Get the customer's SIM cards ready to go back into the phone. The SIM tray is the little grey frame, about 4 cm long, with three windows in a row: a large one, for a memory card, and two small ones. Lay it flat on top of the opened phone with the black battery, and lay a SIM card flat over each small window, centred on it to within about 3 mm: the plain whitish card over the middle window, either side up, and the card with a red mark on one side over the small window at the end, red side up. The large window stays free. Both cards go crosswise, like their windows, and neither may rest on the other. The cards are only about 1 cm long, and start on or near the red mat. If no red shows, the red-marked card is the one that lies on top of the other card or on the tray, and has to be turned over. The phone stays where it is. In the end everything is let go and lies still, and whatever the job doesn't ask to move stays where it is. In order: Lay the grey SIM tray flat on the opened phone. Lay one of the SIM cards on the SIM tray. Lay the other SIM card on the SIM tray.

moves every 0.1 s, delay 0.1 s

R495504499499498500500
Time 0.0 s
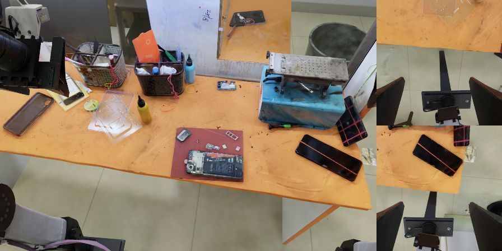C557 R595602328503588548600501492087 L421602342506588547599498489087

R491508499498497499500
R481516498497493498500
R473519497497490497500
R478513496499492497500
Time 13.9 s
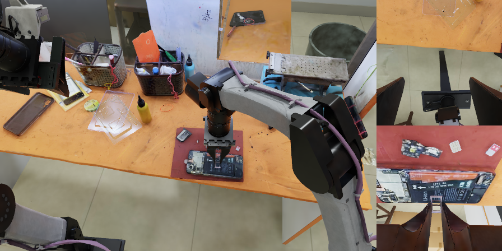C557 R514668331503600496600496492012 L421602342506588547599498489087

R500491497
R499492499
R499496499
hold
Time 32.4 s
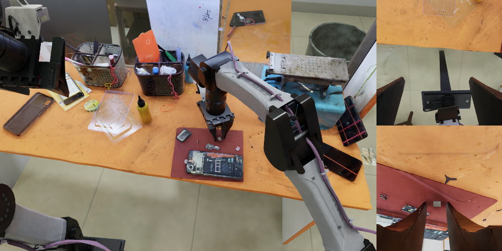C557 R516675355501600498595500531025 L421602342506588547599498489087

hold
R500501500
hold
R500502500
R500503500
R500503499
R501502498
R501501499
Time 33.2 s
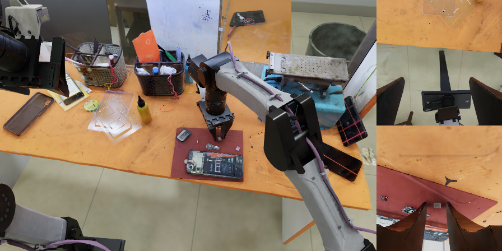C557 R516675355501600498595500531025 L421602342506588547599498489087

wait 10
R500501499500499500495
R500501499500499500495
R500501499499499500494
R500501499499499500494
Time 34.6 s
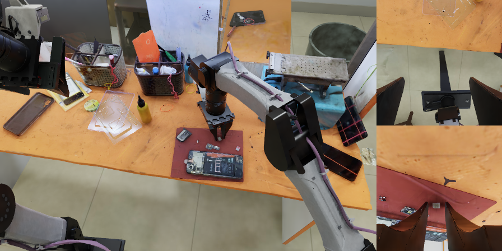C557 R516675355501600499595499531021 L421602342506588547599498489087

R499501499499499500494
R499501499499499500494
R499501499499499501494
R499501500500500501495
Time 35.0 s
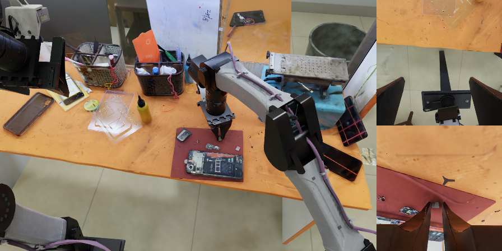C557 R517675355502600499595498531012 L421602342506588547599498489087

R499501500500500501495
R499501499500500500495
R498501499499500501495
R498501499499500501495
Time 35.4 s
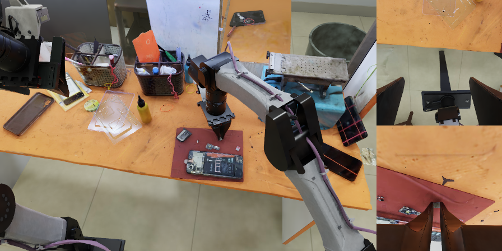C557 R517675355502600499595498532008 L421602342506588547599498489087

R498501499500500501495
R498501499500500501507
hold
hold
hold
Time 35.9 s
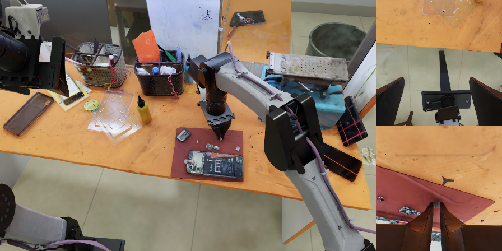C557 R517675355502600499595498532008 L421602342506588547599498489087

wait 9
R499500499
R499499499
R499497499
R498494499
R499489499
R499484499
R499475498
R499467501503500502500
R500460500505498502500
R500456499506496503500
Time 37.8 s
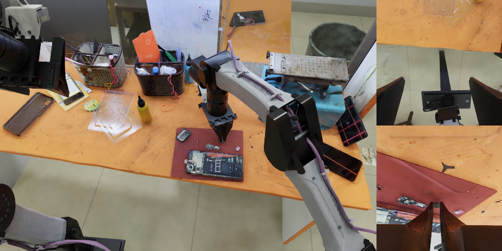C557 R518673351504600493595498532008 L421602342506588547599498489087

R498456497507490504500
R496453495508485505500
R495456491508480505500
R495463489507476504500
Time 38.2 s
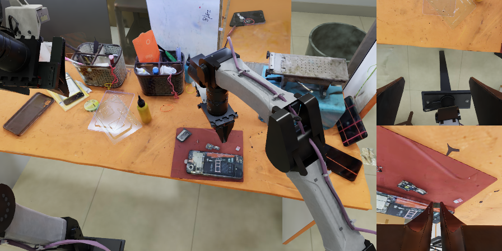C557 R518668348505600492591499542008 L421602342506588547599498489087

R495469489507474504500
R494472491507473504500
R495471491507472504500
R495470492507472504500
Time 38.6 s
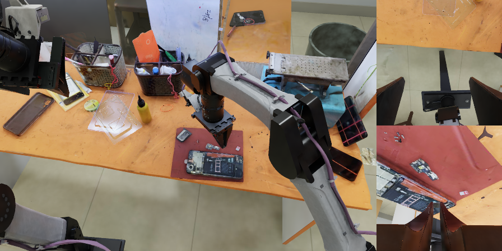C557 R517667342506600492577501564008 L421602342506588547599498489087

R495469492507472505500
R495470493507472505500
R496470493507472505500
R495471493507472505500
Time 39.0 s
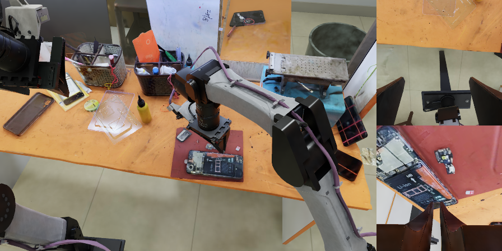C557 R515665337506600493557502582008 L421602342506588547599498489087

R494471492507472505500
R494471492507472505500
R494473493507473504500
R495474494507474504500
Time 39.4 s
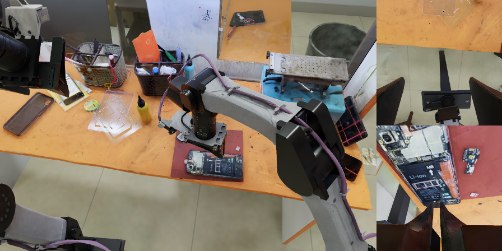C557 R514664332506600494532504595008 L421602342506588547599498489087

R496481497507478504500
R497486500507482504500
R498485503507488504500
R499485505506493504500
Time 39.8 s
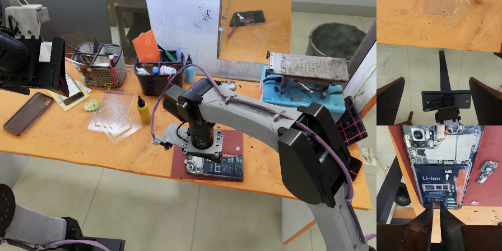C557 R513667329506600494514505599008 L421602342506588547599498489087

R498483507507496504500
R498483507507497504500
R498483507507498504500
R498482507507498504500
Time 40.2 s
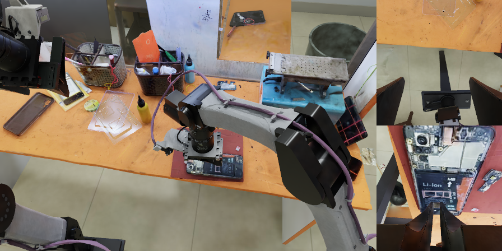C557 R513670329506600494511505599008 L421602342506588547599498489087

R497482507507499504500
R497483507507499504500
R497481507507499504500
R497479507506499504500
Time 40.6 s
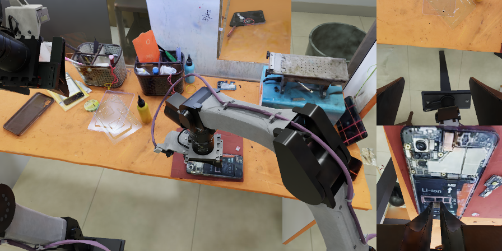C557 R513672329505600495511505599008 L421602342506588547599498489087

R497477507506499504500
R497477507507499504500
R497477507507499504500
R497477507506499504500
R497480507506499503500
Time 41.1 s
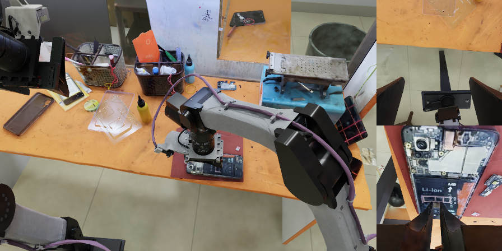C557 R513670329504600496510503599008 L421602342506588547599498489087

R497486505504499502500
R498492504
R498496503
R498496502
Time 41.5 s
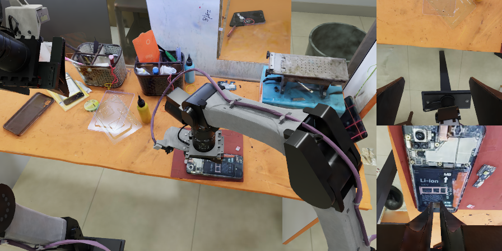C557 R513667330502600499509500600008 L421602342506588547599498489087

R497497502
R498497501
R499499501
R499500500
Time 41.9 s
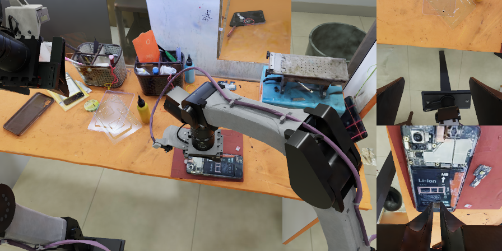C557 R512666331502600500509499600008 L421602342506588547599498489087

hold
hold
hold
hold
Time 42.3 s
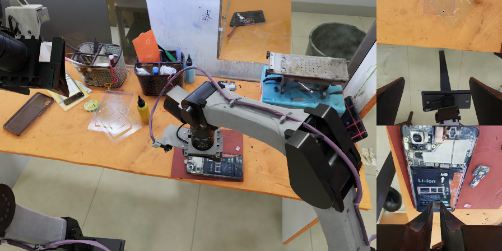C557 R512666331501600501509499600008 L421602342506588547599498489087

R500502499
R500504498
R500507496
R501510494
R502510494
R504513494
R505513495
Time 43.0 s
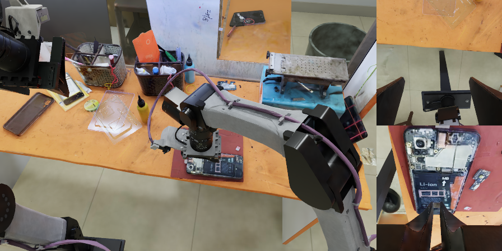C557 R511667330500600502508498600008 L421602342506588547599498489087

R505514495
R506514494498502498500
R506512494498502498500
R506511494498502498500
